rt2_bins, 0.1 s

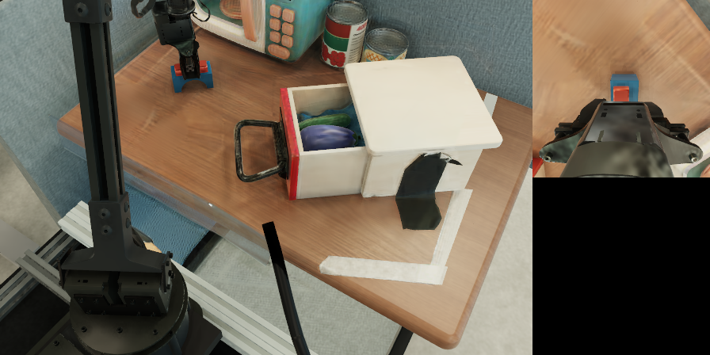R 322 213 43, 0 0 -100, 68 73 0, 33. Camera -75 -203 504, 50 35 -79, 58 -82 0

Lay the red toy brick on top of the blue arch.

0 128 128 134 128 127 128 64
